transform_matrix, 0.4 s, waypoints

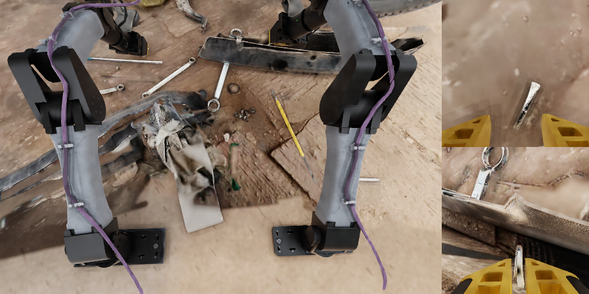R 585 -188 98, 38 43 -82, 18 -90 -39, 6. L 622 266 29, 48 -16 -86, -19 -98 7, 36. Camera 59 4 584, 33 -3 -94, -3 -100 2
right matrix: 0.908 0.179 0.379 0.585 -0.001 -0.903 0.429 -0.188 0.419 -0.390 -0.820 0.098; gripper: 0.006
left matrix: 0.857 -0.194 0.477 0.622 -0.133 -0.978 -0.158 0.266 0.497 0.072 -0.865 0.029; gripper: 0.036

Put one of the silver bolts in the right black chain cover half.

right matrix: 0.898 0.189 0.397 0.599 0.008 -0.910 0.416 -0.193 0.439 -0.370 -0.818 0.086; gripper: 0.000
left matrix: 0.862 -0.201 0.466 0.618 -0.145 -0.977 -0.154 0.258 0.487 0.066 -0.871 0.007
